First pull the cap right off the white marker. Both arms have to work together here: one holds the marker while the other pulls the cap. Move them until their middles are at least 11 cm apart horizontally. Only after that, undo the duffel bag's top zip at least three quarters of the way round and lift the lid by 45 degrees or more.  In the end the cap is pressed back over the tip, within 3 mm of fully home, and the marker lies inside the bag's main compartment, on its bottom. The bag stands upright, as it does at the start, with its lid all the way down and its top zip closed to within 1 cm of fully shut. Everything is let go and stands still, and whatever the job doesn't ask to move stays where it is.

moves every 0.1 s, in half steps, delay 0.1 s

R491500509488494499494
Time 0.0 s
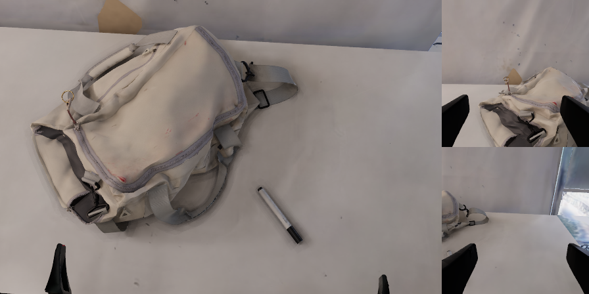C566 R572677270507513599600494493099 L424668282507498600600501493099

R481502519476488498494
R474500528470484496491
R470496532468482494494
R468500536467482492491
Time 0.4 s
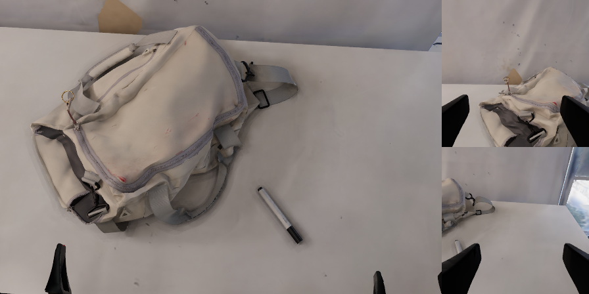C566 R568678273500528596600494502089 L424668282507498600600501493099

R469504540467482490494
R467510542467480490492
R465512544467480490494
R461518547467478490491
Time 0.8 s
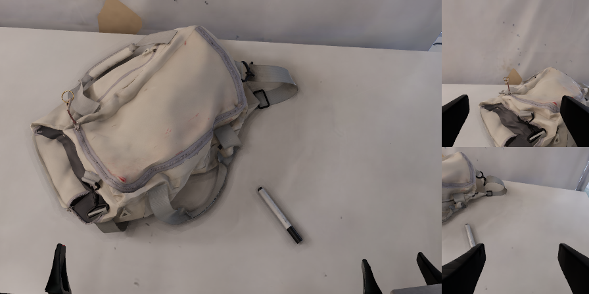C566 R562680279492547588598490515078 L424668282507498600600501494099

R457522547467478492494
R455530547468478494491
R453536547468478494494
R449542547467478492491
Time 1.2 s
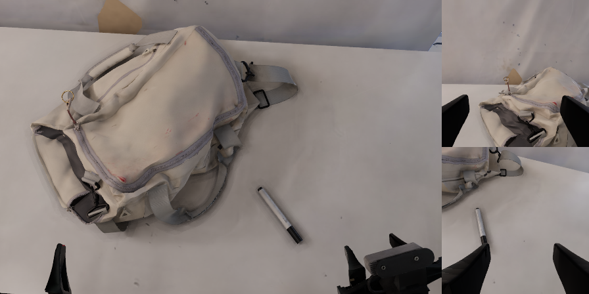C566 R556685286485562577596491527068 L424668282507498600600501494099

R447548546469476492494
R447552542469478492491
R448558539471476492494
R462542527480484495500
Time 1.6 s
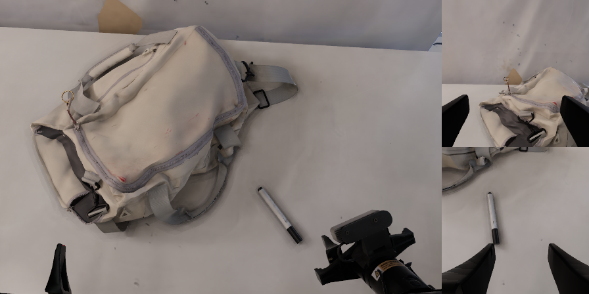C566 R548695293479577560591493540057 L424668282506498600600501494099

R461542525482484495494
R461544523480484495494
R461546523480484495500
R467542516484486495494
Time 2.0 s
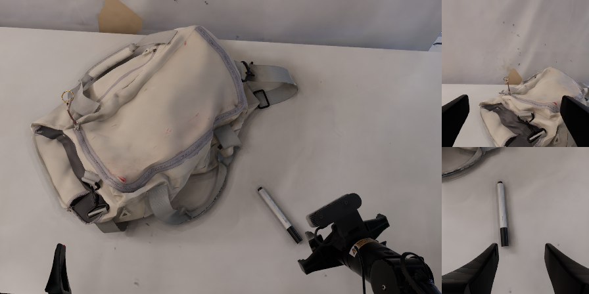C566 R541704297476585546587497550051 L424668282506498600600501494099

R473534512488490497494
R479528509490492499500
R483522509492494499500
R485518509494494498500
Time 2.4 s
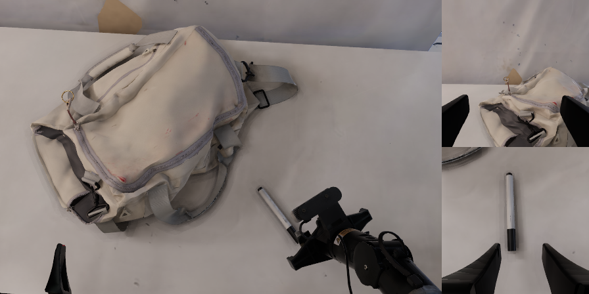C566 R537710298476589540584499554046 L424668282506498600600501494099

R484514507494494498500
R486514507494494498500
R486514507494494498500
R486514507494494498500
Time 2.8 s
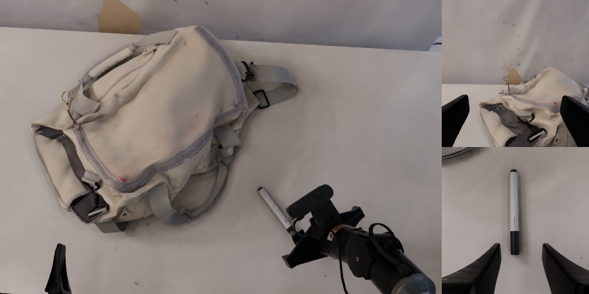C566 R536712298476590536583500556046 L424668282506498600600501494099

R490510505
R492504505
R496500504
R496498504
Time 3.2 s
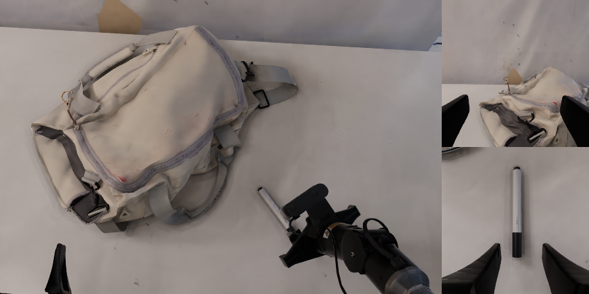C566 R535714298476591534582500557046 L424668282506498600600501494099

R496498504
R496500502
R496500504
R496500504
R496500504
R496498504
R496498504
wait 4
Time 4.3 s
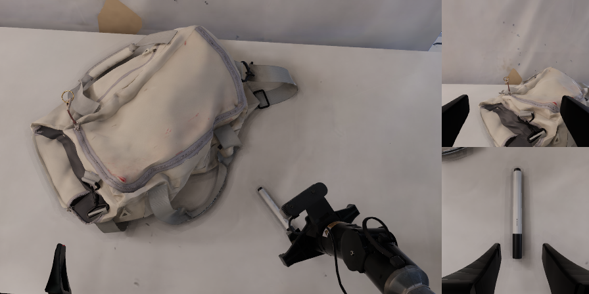C566 R535713299476591534582501557046 L424668282506498600600501494099

hold
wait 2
R498526496492502495500
R496550494485502489500
R495562492481504487500 L507506508488504507495
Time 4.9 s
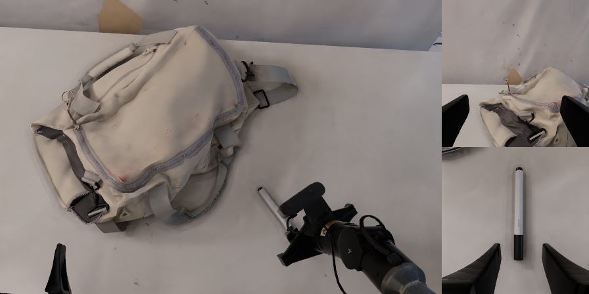C566 R534715299477592532582501558046 L424668282506498600600501494099

R498560494483504487500 L513510513477506516495
R498544498490502493500 L519514519467510522493
R500532502 L525516520466514526500
R500516504500502498460 L531518520464518528494
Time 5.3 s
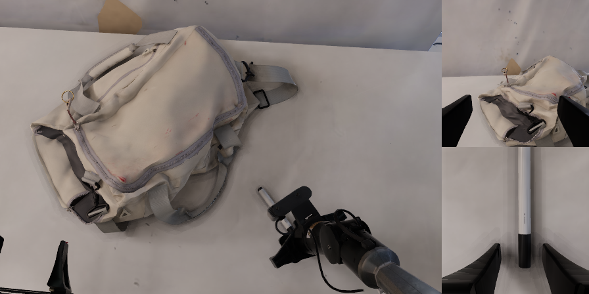C566 R533726297483596522582502557046 L426670284510513599599507489090

R500506506504502500460 L533518518464520528500
R502504504502502500471 L537518518466522528494
R504504500500500500488 L537520518468524526495
R504502500500500500488 L541520515468526526494
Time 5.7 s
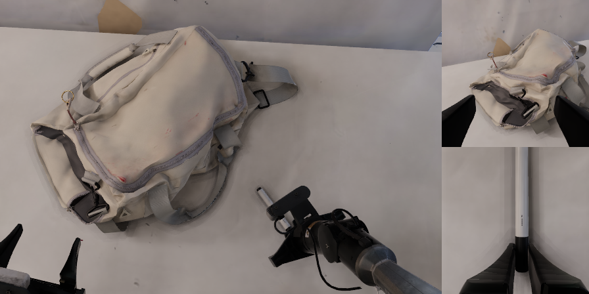C566 R533726298483596523582501557013 L432674287517534592595518475083

R502502498500500498488 L543520513469528524500
R504472496 L543518511471530520494
R506442494 L541518509475530516495
R506426496 L537514508479526511500
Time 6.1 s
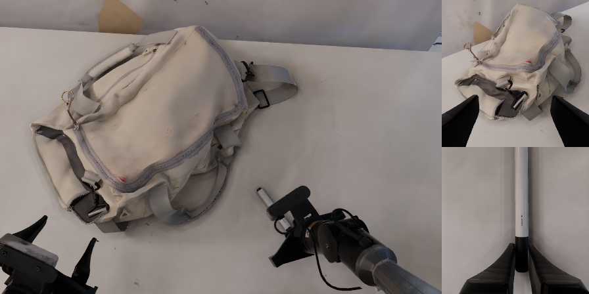C566 R533724298483596523582501557013 L437676289523550584588525460077

R500430494502492500490 L543514507479528511495
R493442492500482500490 L549516509477532514500
R483462491500470502490 L555518509475536514494
R475476488498460504490 L561518506475540514500
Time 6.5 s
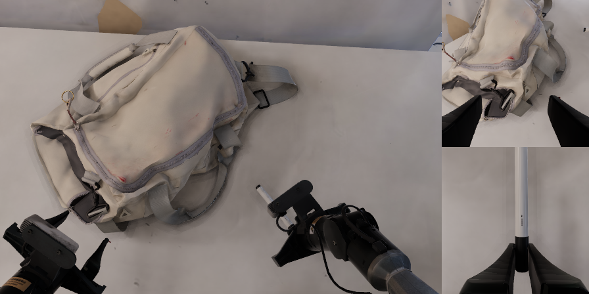C566 R532714296482596520577502564013 L444680291532563571578525442069

R471482488500458506490 L564518502475542512494
R469482490500456506490 L564520502477542510500
R469484490501456508490 L566520500476544508494
R467486490501456508490 L568520498478544505500
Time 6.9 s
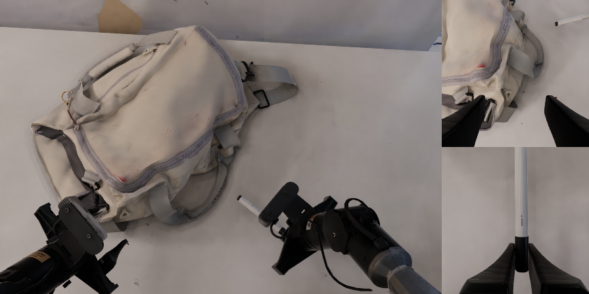C566 R527711294474596515561504579013 L452682292540573556564522426063

R467486488501456510490 L568518496478546503494
R467486488503456510490 L570518494480546503500
R465482488505454512490 L570518494480546501494
R465482488505454514490 L572518491482546499495
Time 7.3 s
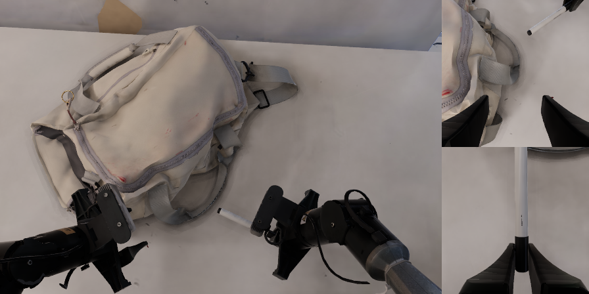C566 R520709293465593508536506593013 L463687292549581533541513410055

R465482488505458514490 L568516492484544495494
R469482490505464514490 L561514490486540493500
R475484492505470512490 L551510489488534493500
R486490495505482508490 L537504490492524495500
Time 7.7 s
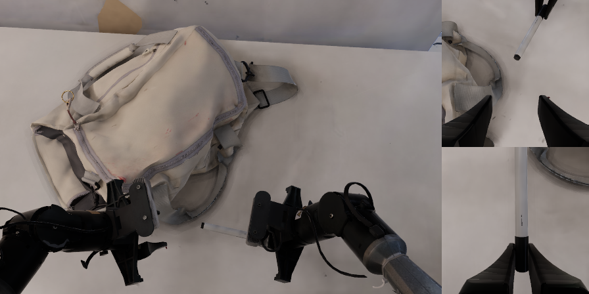C566 R516706291458591502516505599013 L471690292555582519524506403050

R490492495502486506490 L531502490492520497495
R490492497502488506490 L529502490494518496495
R490492497502488506490 L529504490494518494500
R490492497502488506490 L529504490494518494500
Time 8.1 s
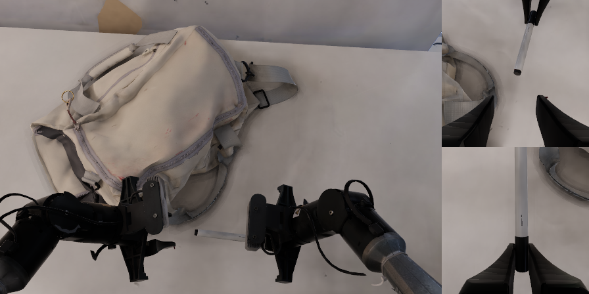C566 R513705290454589500507503600013 L475691292557582511514504401045

R490492497502488506490 L529504490492516495500
R490492495502488506490 L529502490492516495500
R492492497502490506490 L527502490494516494500
R496496496500494504490 L521500491496512496500
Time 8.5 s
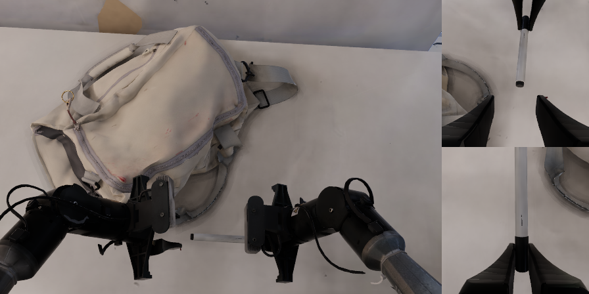C566 R511704290452587499499501600013 L478692292559581505507501400045

R498498498 L515498491496508496500
L511498491496506496500
L509498491496504496500
L510498493496504496500
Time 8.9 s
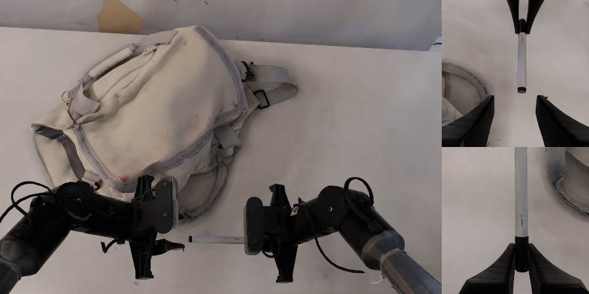C566 R511704290451587498498501600014 L479692292559580503505501400045

L510498493496504498500
L510498493496504498500
L510498493496504498500
L507500492496504498500
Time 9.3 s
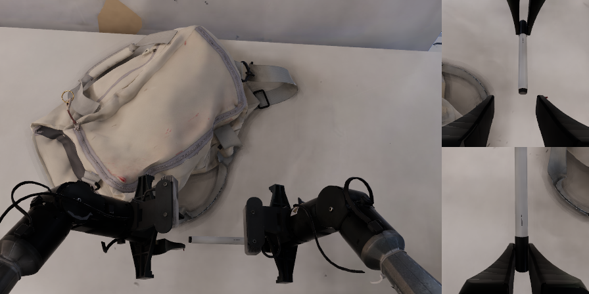C566 R511703290451587498498501600014 L479692292560580504505501400045

L507500492496504498500
L507500492496504498500
L507500492496504498500
L507500492496504498500
L508500493
L508498493
L508498493
L508498495
L508498495
L508498495
L508498495
L508498495
L506498496
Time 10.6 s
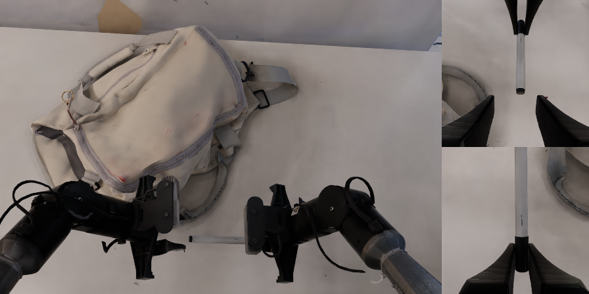C566 R511703290451587498498501600014 L480692291560580502504500400045

L504498498
L502500498
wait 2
L514516495
L530530492
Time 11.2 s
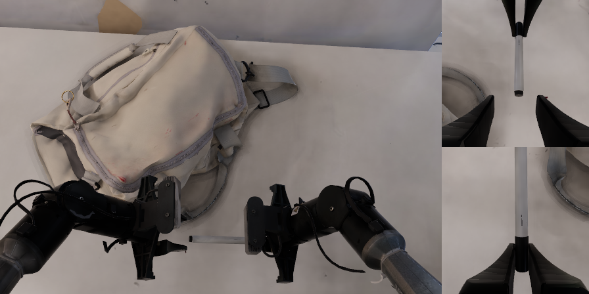C566 R511703290451587498498501600014 L481692291560580501503499400045

L536540494
L532544496
L522536501
L516528501
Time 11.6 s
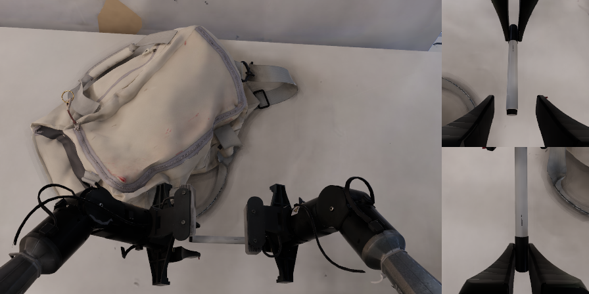C566 R511703290451587498498501600014 L487698289561580500502498400045

L508518501502498500460
L502510502500498500460
L498508502500498502470
L496506498500500502488
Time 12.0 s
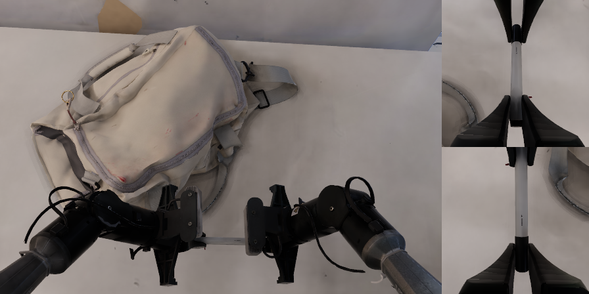C566 R511703289451587497497502600014 L488699290561579501503499400012

L496506498500500502488
L496506498500500502488
L496506498
L496506498
L494506498
L492506499
R512502501 L482502499
R524504500 L470498498
R532506500 L462496496
R540508501 L458496495
R548512501 L456500495
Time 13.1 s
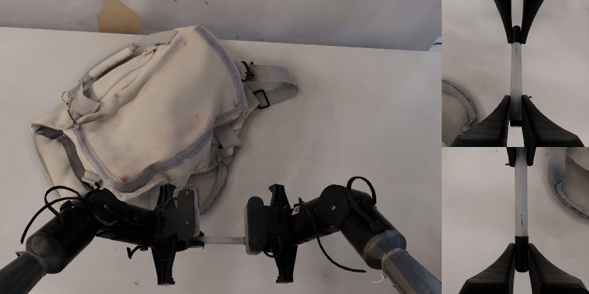C566 R510703289448585497497502600014 L487698290562578501503498400012

R550516501500502494490 L460504497
R546516501499502492490 L462506496
R526506496 L472502494
R524506492 L476496496
